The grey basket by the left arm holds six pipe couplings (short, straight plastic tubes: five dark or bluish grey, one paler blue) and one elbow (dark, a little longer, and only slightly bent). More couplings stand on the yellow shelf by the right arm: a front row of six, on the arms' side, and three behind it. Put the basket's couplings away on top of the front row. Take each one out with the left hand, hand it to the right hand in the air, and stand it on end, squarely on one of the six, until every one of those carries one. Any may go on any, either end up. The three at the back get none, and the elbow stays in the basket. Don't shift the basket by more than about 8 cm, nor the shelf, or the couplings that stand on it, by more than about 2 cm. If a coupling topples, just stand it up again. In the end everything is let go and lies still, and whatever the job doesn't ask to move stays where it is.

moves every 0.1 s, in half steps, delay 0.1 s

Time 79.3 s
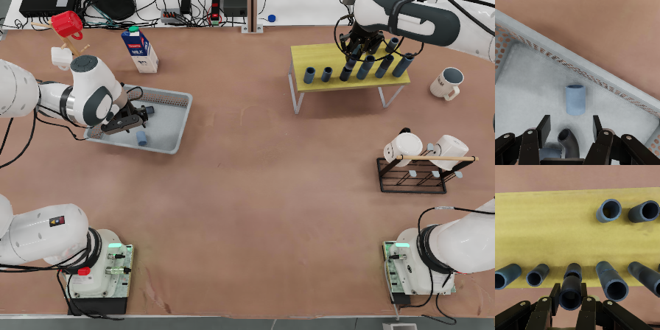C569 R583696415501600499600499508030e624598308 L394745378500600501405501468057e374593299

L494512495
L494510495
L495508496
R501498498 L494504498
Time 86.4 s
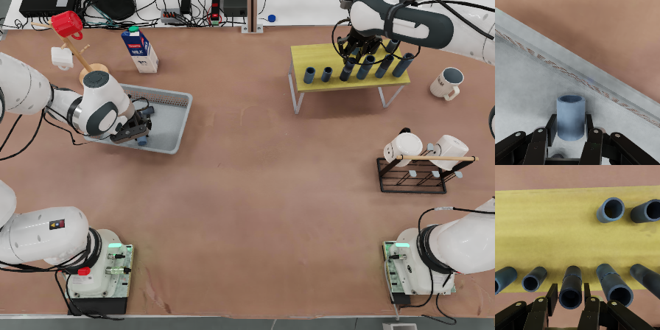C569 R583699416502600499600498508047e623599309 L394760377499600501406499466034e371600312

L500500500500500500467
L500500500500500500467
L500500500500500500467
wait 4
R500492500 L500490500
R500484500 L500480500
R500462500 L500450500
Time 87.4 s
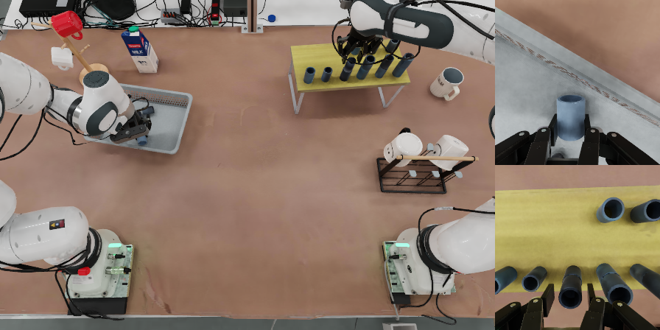C569 R583699416502600499600498508046e623599309 L394759377499600501406500466034e371599310

R501444498 L498424499
R495432496500500503500 L507392498500496497490
R490428494 L514368499501492496490
R468442489500500513500 L537366500501482490490
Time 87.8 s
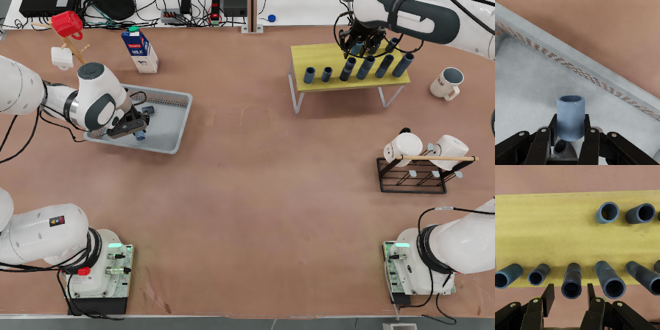C569 R583690416502600499600498508046e623598308 L395747378501600501406501465034e373595302

R446458484499500520500 L558370502500472484490
R407472474499502533500 L595390511498460475490
R379478467498502540500 L621406520496452468490
R353474461498502546508 L655414533491446461490
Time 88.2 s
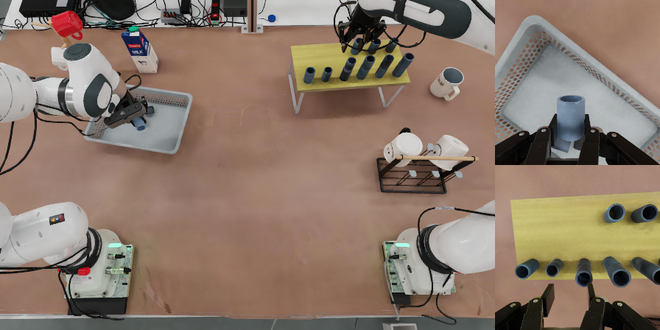C569 R576685414495600499600505507046e624597306 L403732379507600502413507452034e379590288

R338472456499502548508 L681416542489442457490
R331470453500502550517 L699414549483440455490
R330470451500502550510 L708410551482440453490
R332470451500502547511 L709410552477440452490
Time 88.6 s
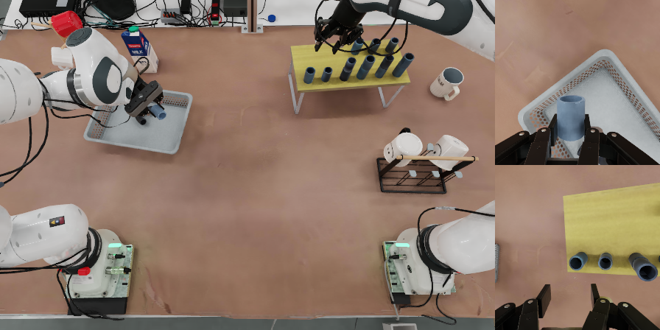C569 R550679409470595498595530505064e622597304 L428718383526597503435520426034e382589285

R335470451500504547500 L709414555473442451490
R340470452500504547500 L711418556469442450490
R344470456500504547500 L710420558466444448490
R362476460500504544500 L700426557461446447490
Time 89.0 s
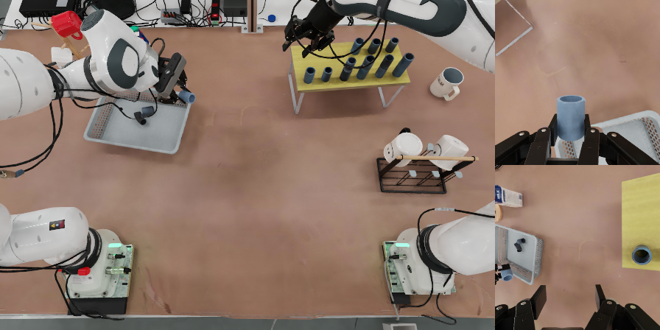C569 R525674402450587497586550505066e620597303 L455704388543590504463522410034e383590288

R374482467498506543500 L690432557461448447490
R390496476498506537500 L665442555462454452490
R401508485498506530500 L647448552463458456490
R414528493499506523500 L621460549470466464490
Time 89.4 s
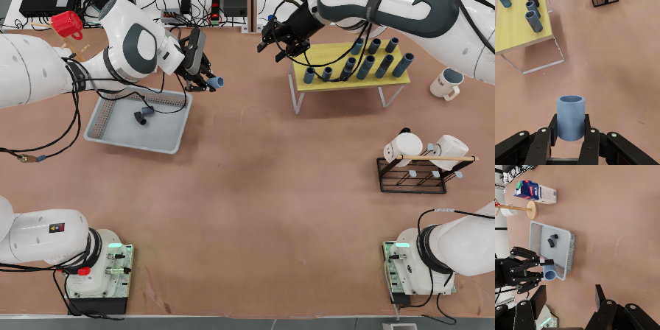C569 R508670396435576497576565504066e618597303 L477694392559581502488511401034e384592295

R420540499499506517500 L601468545474472468490
R429548503500504513500 L577478539482480475490
R434552507499504510500 L558486533485484480490
R441544511501504508500 L544492529490488484490
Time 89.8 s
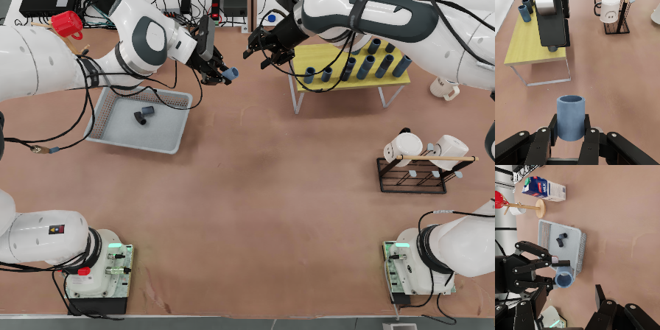C569 R499677394432574497574568503066e615599305 L486690395566576501497504400034e384594300

R446536512501504508500 L535494527493490486490
R454526514501504508500 L532496524495492488490
R463520513501504508500 L532496524495492488490
R471512513499504507500 L530496523493492489490
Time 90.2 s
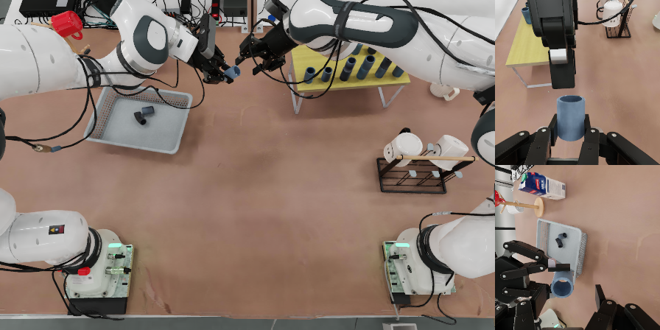C569 R494682394432573497573568503066e612602308 L487690396567574501499503400034e384595301

R477506512499506507500 L527500520495494491490
R480502512499506507500 L518502515495496493490
R483502511499506507500 L508504512
R484502510499506507500 L499502507
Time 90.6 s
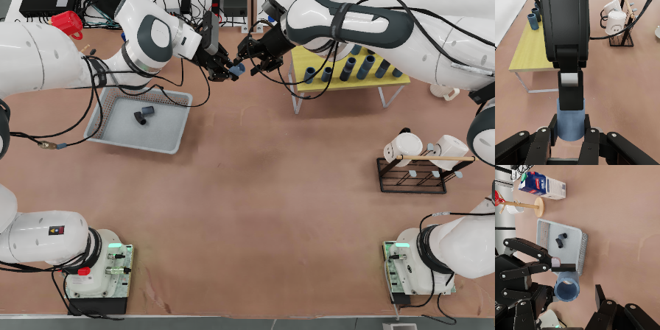C569 R493682394432573497573568503066e611603309 L491690398570571501502500400034e384596304

R484502510499506507500 L496498502
R485504508501504506500 L494496498
R489504507 L497494495
R493502505 L495496493
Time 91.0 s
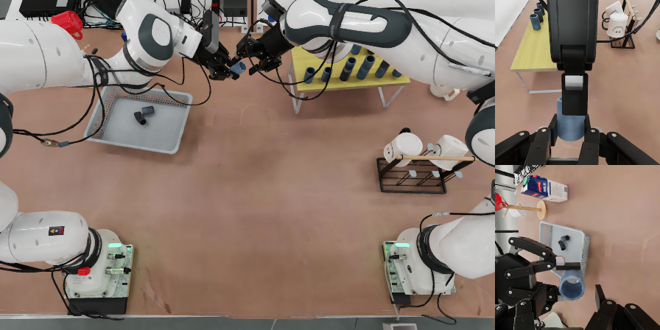C569 R492682395430572498572570502066e611603309 L491690399570571501502499400034e384597306

L495496493
L494498495
L494498495
L494498495
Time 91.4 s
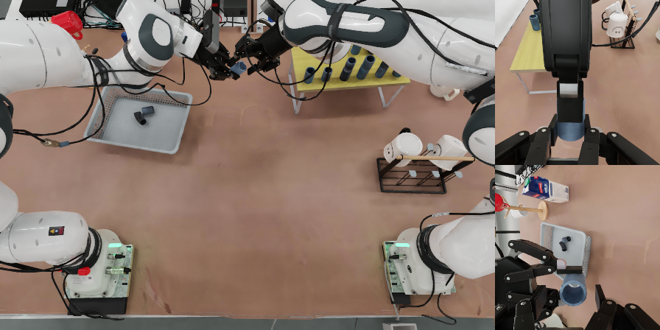C569 R491683396430571498571570502066e610604310 L491690399570571501502500400034e384597305

R503500497 L494498495
R503500497 L495500493
R503500497 L495502493
R503500497 L496504492
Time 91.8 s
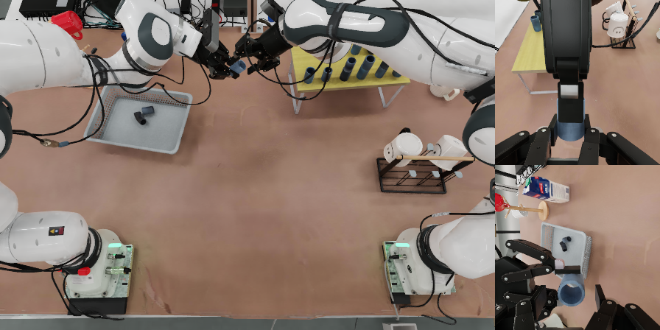C569 R491682396430571498571570502066e610604310 L491689399570571502502500400034e384596305

R503500497 L495504493
R503500497 L497504495
R503500497
R503500497
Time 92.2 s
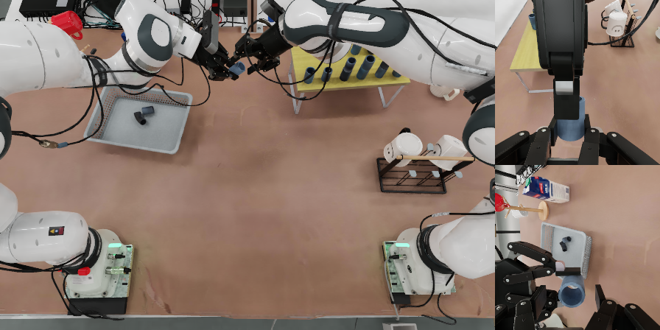C569 R491682396430571498571570502066e610604310 L490690398570572501502500400034e384596304

R503500497
R503500497
R503500497
R503500497
R503500497
R503500497
R503500497500500500460
R504500498500500500460
R504500498500500500460
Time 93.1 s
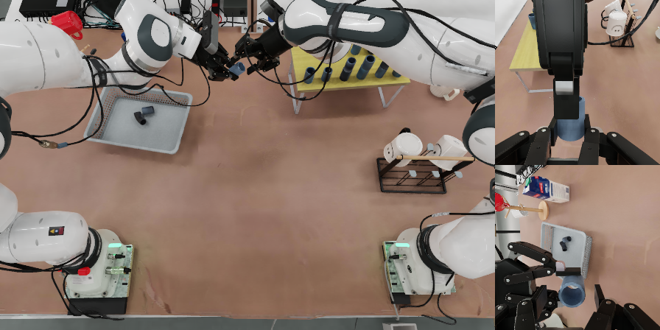C569 R491683396430571498571570502048e610604310 L490690398570572501502500400034e384596304

R504498498500500500460
R501498498500500500467
R501498498500500500467
R501498498500500500467
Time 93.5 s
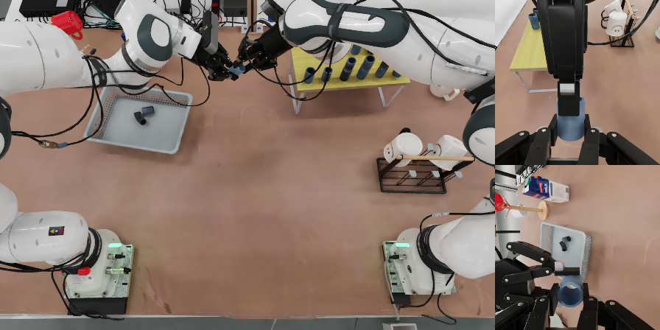C569 R491683396430571498571570502034e610603310 L490690398570572501502500400034e384596304

hold
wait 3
L500500503500500500520
L500500503500500500520
L500500503500500500520
